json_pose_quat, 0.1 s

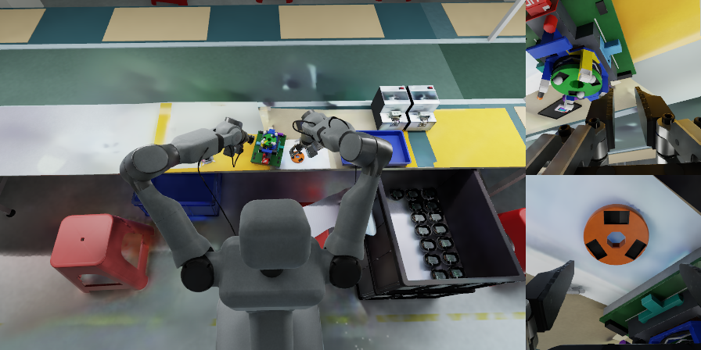R 605 -163 66, 21 15 -97, -54 84 1, 87. L 638 65 151, 54 -28 -79, 46 89 0, 17. Camera -160 26 1257, 47 -1 -88, -2 -100 0
{"right": {"position": [0.605, -0.163, 0.066], "rotation": [0.122, -0.278, 0.952, 0.041], "gripper": 0.087}, "left": {"position": [0.638, 0.065, 0.151], "rotation": [0.312, 0.226, 0.920, -0.075], "gripper": 0.017}}

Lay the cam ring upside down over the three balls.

{"right": {"position": [0.603, -0.171, 0.061], "rotation": [0.119, -0.271, 0.954, 0.040]}}
